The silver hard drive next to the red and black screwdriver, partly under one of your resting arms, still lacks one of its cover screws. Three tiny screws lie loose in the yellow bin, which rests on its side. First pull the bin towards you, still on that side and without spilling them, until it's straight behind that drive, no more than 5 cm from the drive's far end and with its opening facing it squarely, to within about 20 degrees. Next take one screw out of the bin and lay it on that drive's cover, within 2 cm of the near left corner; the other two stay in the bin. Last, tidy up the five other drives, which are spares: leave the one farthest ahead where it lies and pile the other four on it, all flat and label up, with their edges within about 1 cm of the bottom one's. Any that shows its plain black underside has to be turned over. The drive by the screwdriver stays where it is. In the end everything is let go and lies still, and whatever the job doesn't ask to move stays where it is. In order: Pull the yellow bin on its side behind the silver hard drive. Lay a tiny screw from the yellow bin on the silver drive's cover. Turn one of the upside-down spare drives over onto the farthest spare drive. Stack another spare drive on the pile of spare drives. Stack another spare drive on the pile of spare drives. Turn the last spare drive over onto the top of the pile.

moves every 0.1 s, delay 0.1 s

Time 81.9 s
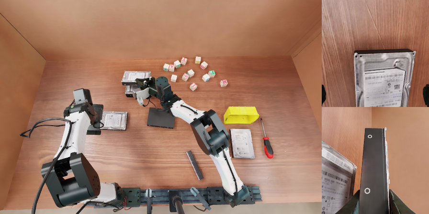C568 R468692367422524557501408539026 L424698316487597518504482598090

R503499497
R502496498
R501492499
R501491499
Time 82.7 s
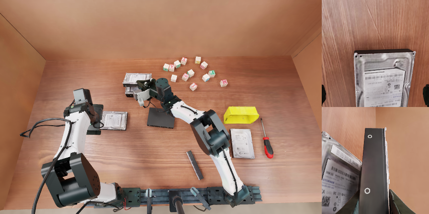C568 R469694366422526557500409541026 L424698316487597518504482598090

R500494501
hold
R500502500
R500503500
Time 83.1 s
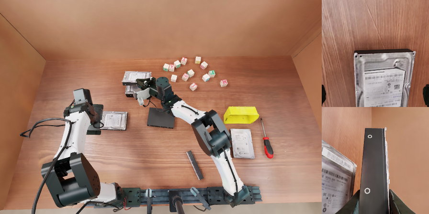C568 R469691366422524558501408540026 L424698316487597518504482598090

R500503501
R500503501
R500502500
R500502500
R500502501
R500502500
R500502500
hold
R499505499497500500490 L501515502498500500500
R499509497493500501490 L502529503496500499500
R499511496492499501490 L502529499494499499500
R498509495492499501490 L503524492493500498500
R498508495493499501490 L503514491495500499500
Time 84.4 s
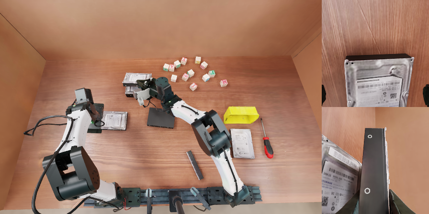C568 R470693365423528557501411545026 L424702319487597519503482598090

R498507495494498501490 L503511492496500499500
R498508495495498501490 L503511492496500499500
R498512495494498501490 L503511492496500499500
R499522492490498500514 L503510492496500499500
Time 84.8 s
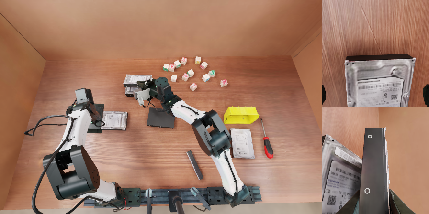C568 R470695365423530556502413549026 L424703319487597518503482598090

R500533489485499499512 L503509492497500500500
R501537486478500501518 L502506494
R502538486474502504508 L501503497
R502536487473504506510
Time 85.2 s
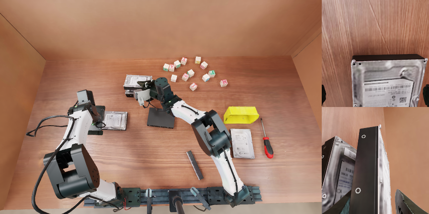C568 R470698363423535553504419559044 L424705317488598515503485599090

R502534488473506506506
R506540484477505502500
R508545479482504499500
R508542475486502497500
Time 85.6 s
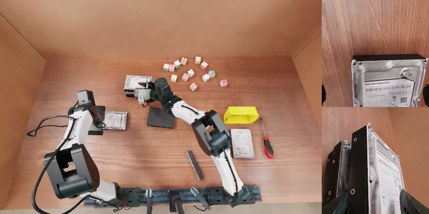C568 R471700362423538552512429570050 L424705317488598515503485599090

R507538472488501496500
R505530467490501496500
R503519464493501497500
R498512460498502495505
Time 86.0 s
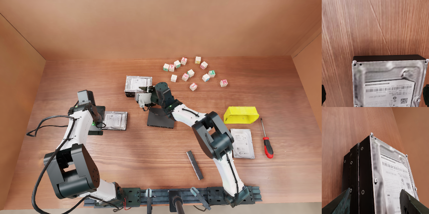C568 R471701355423539550513432572050 L424705317487598515503485599090

R494513458503503492505
R497524467501504491500
R500537466500505488505
R503545464499506486505
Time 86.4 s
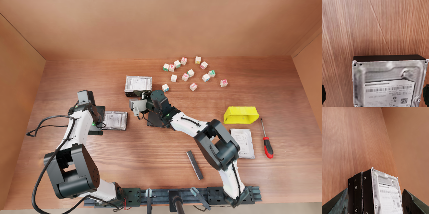C568 R466691344422533553514426566055 L424705317487598515503485599090

R504547463499506486500
R500543458500506486506
R500541458501506486506
R502541462501507486500
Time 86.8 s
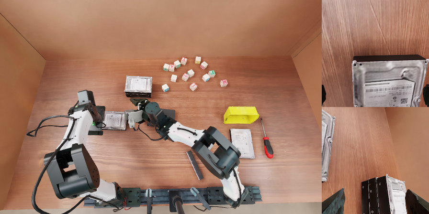C568 R462692332425534557512422561063 L424705317487598515503485599090

R502541462501507485507
R503542462502508484506
R504541465502507484500
R503544464502507484500
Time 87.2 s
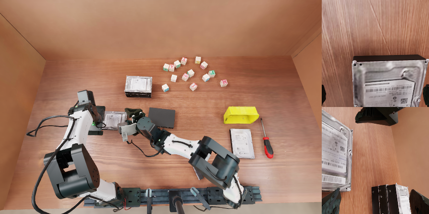C568 R457693319429534561509418556070 L424705317487598515503485599090

R505546467502507483500
R506548470502507483500
R509547478501507484500
R508544487500507485500 L500500502
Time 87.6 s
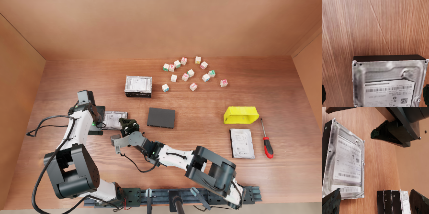C568 R453693308432534565506414551070 L424705317487598515503485599090

R507542492500506486500 L500501503501500500500
R503539494500505487500 L499501503
R499536495501504489500 L500502502501500500500
R499538496500504489500 L500503501
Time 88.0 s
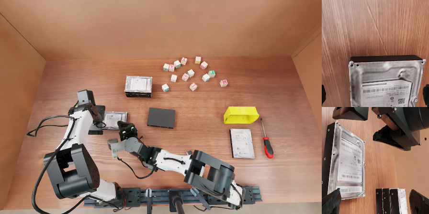C568 R451691306436532569507412547070 L424705318487598517503484599090

R501543496499503488500 L500503501501500500500
R501547496499503487500 L500503501
R501550496499503486500 L500503501
R501552495499502486500 L500502501
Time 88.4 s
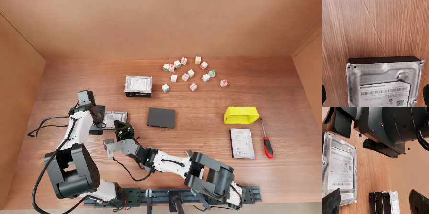C568 R449688305436529571510411545070 L424706318486597518503482598090

R503553496498502486500
R505554497497502486500
R506553498497502486500
R506554498497501486500
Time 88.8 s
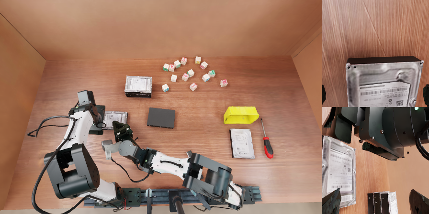C568 R448688305437528572509410543070 L424706318486597518503482598090

R506554497496501487500
R506554497496501487500
R506549497497501488500
R505535498498500492500
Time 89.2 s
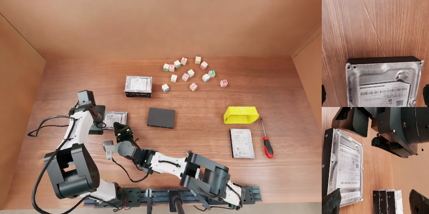C568 R448694304439533572504411545070 L424706318486597518503482598090

R504520499499500495500
R503510499
R503507500
R503507500
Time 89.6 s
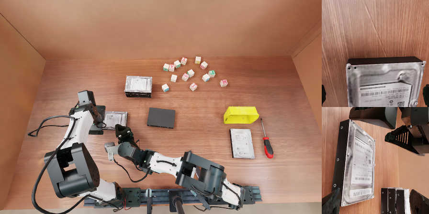C568 R449699304441536572500411545070 L424707318486598517503483598090

R502506499
R502505499
R502504499
R502504500
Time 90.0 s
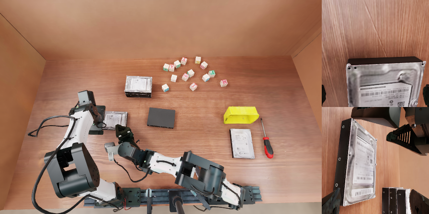C568 R449700304441537572500411546070 L424707318486598517503483598090

R502503500
R501502500
hold
hold
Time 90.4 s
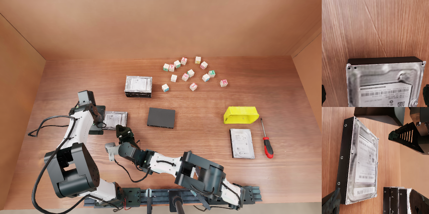C568 R449701304441538572499411546070 L424707318487598517503483598090

hold
L501509500501501500500
L502518500
L502519503500501500500
L502517506499501500500
L502511512
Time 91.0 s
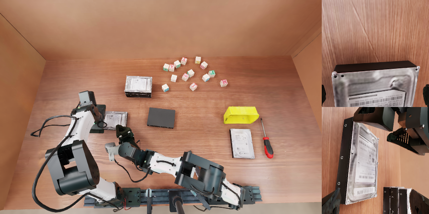C568 R449701304441538572499411546070 L423710322486597521504479598090

L501506516
L502506514500501499500
L504507512501501499500
L508514500498502497500
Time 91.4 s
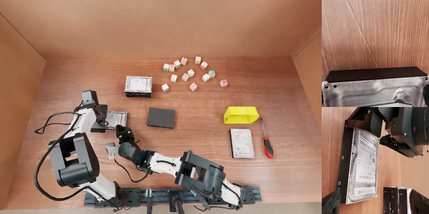C568 R449701304442538572499411546070 L424714323486597518504482598091

L512525489494503496500
L513528485493503495500
L513530480491503495500
L514532475490503494500
L513529476491503494495
L512527476491503495495
L512527476491503494495
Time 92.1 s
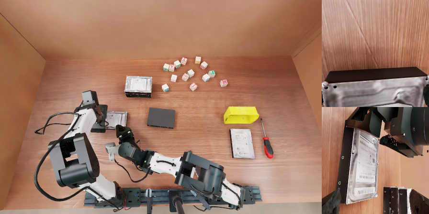C568 R449701304442538572499411546070 L424714323486597519504482598090

L512527476490503494507
L510526480489503496500
L509524484487503497500
L508523485484503497500
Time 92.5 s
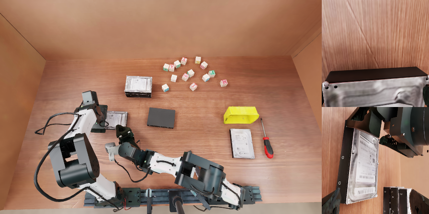C568 R449701304442538572499411546070 L424714323486597519504482598090

L508521486483502497500
L509521487483502497500
L509521487483502498500
L509521488483502498500
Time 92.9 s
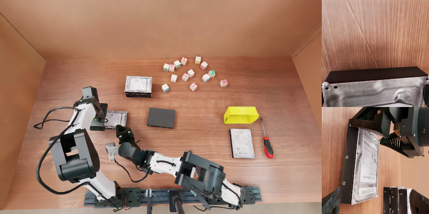C568 R449701304442538572499411546070 L424713323487599510504491599090

L509521488483502498500
L509521489483501497500
L509522489483501497500
L509522490484501497500
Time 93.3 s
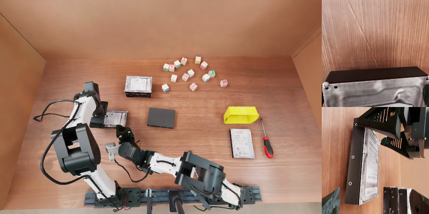C568 R449701304442538572499411546070 L424712324486599499504501600089

L508522489484501497500
R500501504 L508521490483501497500
R499503508 L508521491483501498500
R497505510501501501500 L507521493485501498500
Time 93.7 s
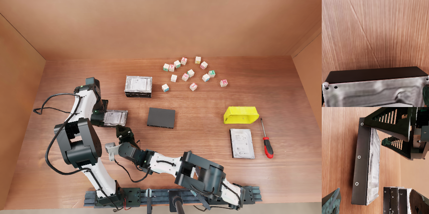C568 R449701304442538572499411546070 L424710325486599489504511599089

R496505512 L507520493486501498500
R494499511 L507521492488501497500
R490492509502500503500 L507521493488501497500
R486487509502500505500 L507520495487501498500
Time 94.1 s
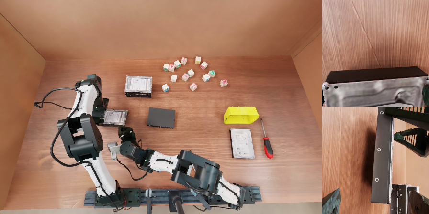C568 R451707306444540572496412547070 L424710326486597481504519598089

R487487508502499505500 L507520495488501498500
R488492507502499504500 L508522491487501498500
R488493507502500503500 L509525488484501497500
R489492506502500503500 L509525488486501497500
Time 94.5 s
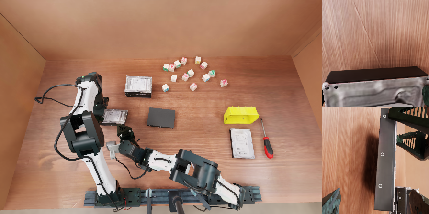C568 R449708307443540572496411546070 L424709326486596475504526597089

R491489505502500504500 L509526488489501497500
R492488505502500504500 L508527487490500497500
R492488505502500504500 L509526486490500497500
R492488505502500504500 L509526486490501497500
R492487505502500504500 L508527486490500496500
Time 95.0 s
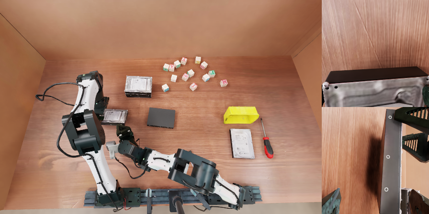C568 R448708307443540572496411546070 L424709327485595473504528596089

R494489504501500503500 L509527486490500496500
R497493503 L509527486490500496500
R499497501 L509526486490500496500
L508526486490500496500
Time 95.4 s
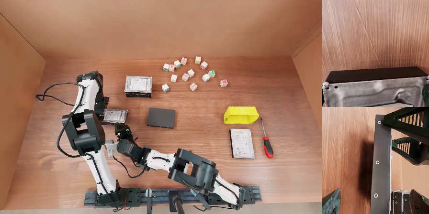C568 R446706308442537573498411545070 L424709327485595473504528596089

L508527486490500496500
L509527487490500496500
R495499508499500501500 L509527487490500496500
R490500517498500501500 L508527487490500496500
R487505522 L509527486490500496500
R487512521 L509527486490500496500
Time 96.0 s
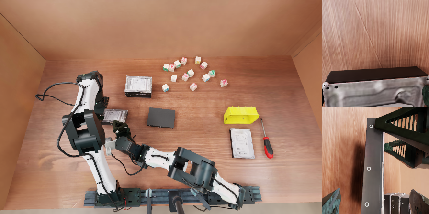C568 R444704312442536573500411545070 L424709327485595473504528596089

R486517517498500498495 L509527486490500496500
R485518514499499498495 L509527486490500496500
R489513510499499498491 L508527486490500496500
R494510506499499498493 L509527486490500496500
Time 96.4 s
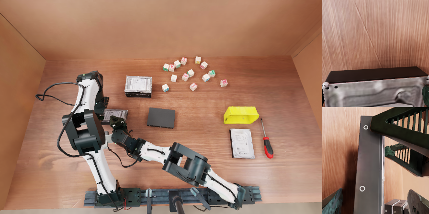C568 R439707318442537573501411546064 L424709327485595473504528596089

R498506503499499498482 L509527486490500496500
R499505501499500499485 L509527486490500496500
R501506499499500498477 L509526486490500496500
R502506498499500498484 L509527486490500496500
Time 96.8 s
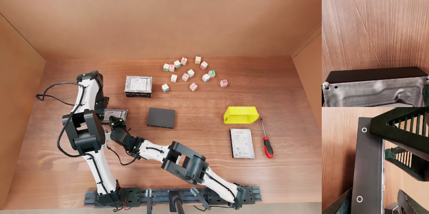C568 R437707320441537572500411546041 L424709327485595473504528596089

R503506497499500498464 L508527486490500496500
R504503497500500499471 L509527486490500496500
R505502497500501499475 L505512489495500498514
R505502496500501499475 L501498492500500500500
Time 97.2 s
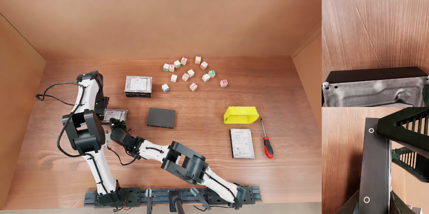C568 R437709319441538571499412547026 L424709327485595473504528596089

R506502496500501499475 L501494492501500500500
R507502496 L502482495506500499500
R508502495 L503469498511500497500
R504477499503502503490 L502453509518500498500
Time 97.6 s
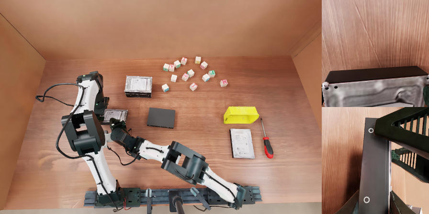C568 R437709319441538571499411546026 L424708326486596475504525597090

R500452503505503507490 L499441519523500499500
R498440505506503509490 L498455513517501500500
R496428507508504511490 L498472506509501500500
R496429507507504511490 L498485502504501500500
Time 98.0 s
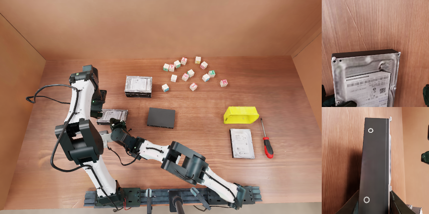C568 R437709319441538571500411546026 L425696331487599493503508600090

R496431506507504511490 L491484497508503497500
R496431507507504511490 L484480493513505494500
R496432507507504511490 L478471486517506492495
R496431507508504511490 L476463482519507492495
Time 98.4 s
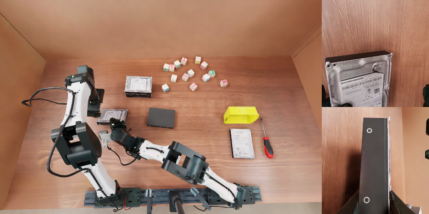C568 R438708319441538571499411546026 L422694332491600502504499600089

R509430505507503510490 L485463477520509492494
R522430503506502508490 L494467472520510492500
R531428504506501506490 L509477468518510492495
R533435507505501505490 L518484470518510492500
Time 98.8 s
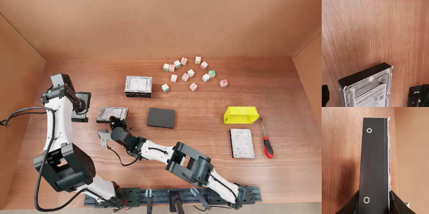C568 R441696319441534573503410544026 L415684324498596526507474596082

R529450509504501503490 L521491474514509493500
R528459512503499502490 L523495476513508493500
R528463513503498501490 L524499477514507493500
R524466512503497501490 L524499478513506494500
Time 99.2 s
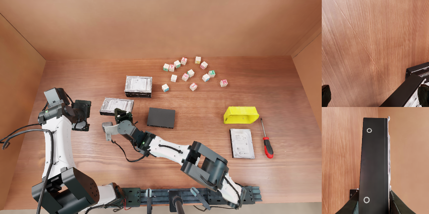C568 R449685324443531576505409541026 L421682318505592539511460591080

R520459515504497503490 L523499479513506494490
R516452517505497505490 L522500482513505495490
R514448518506497506490 L523502481513505494495
R509450514506496506490 L519501484510504495500
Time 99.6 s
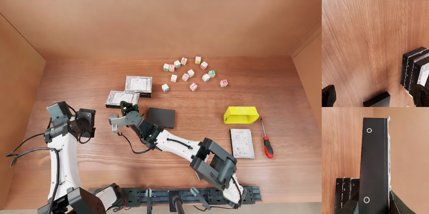C568 R456680331444531577504408540026 L427683313511585552512447584071

R509453521506496505490 L522502483511504495500
R510453528506496505490 L525504482514504494500
R509454527506496506490 L525505481513504494500
R509461531506497505490 L526506482513504493500
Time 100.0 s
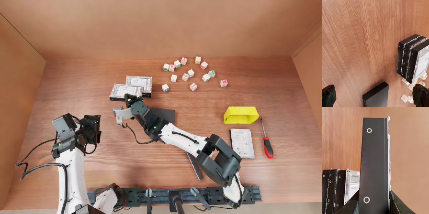C568 R461676340444531577504408539026 L434685308516577562512436576071

R508472533505496503490 L527507483514504492500
R504480529504495502490 L526508482512504492500
R503486533504495501490 L528508482512504492500
R502495535502496500490 L529508483514505492500
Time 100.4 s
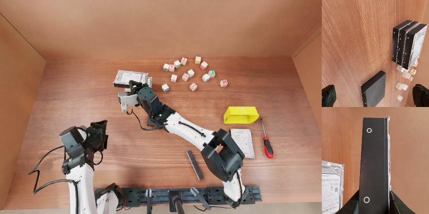C568 R466667352444526579507407535026 L441687304522566572512425565071

R500500531502495500490 L528508483512504492500
R501502531503495501490 L526507486513504492500
R500503532503495501490 L523505490515504492500
R497513521501495500490 L518505491509503493500
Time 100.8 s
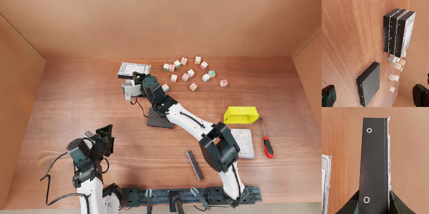C568 R469669363445526579506406535026 L447688301526551582510414550071

R495521509499495499490 L514506492503503493500
R493525500498495498490 L509503495501502496500
R492523496498495499490 L507503496501502497500
R492520495498496499490 L506503496
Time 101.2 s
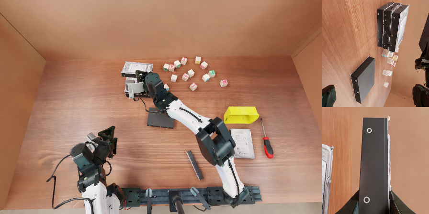C568 R471676368446529579503407537026 L450688300529545584506411546071

R493518495498496499490 L505503496
R493516495499496500490 L504502497
R494518495498496500490 L502501498
R494519495498496499490 L501501499
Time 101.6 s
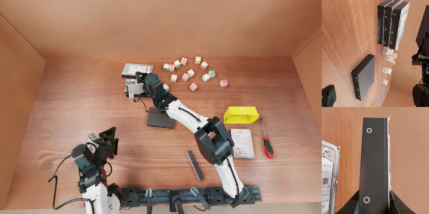C568 R471678368445530578503407538026 L451689299531545584506411545071

R494520494498496499490
R495521494498497499490
R495522494497497499490
R495520494497497499490
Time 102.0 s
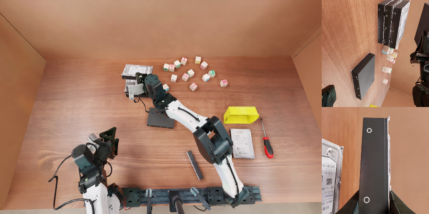C568 R471680369445531578502408538026 L451689299531544584505411545071

R495518494498497499490
R495516494498496499490
R496515493498497499490
R495514493498497500490
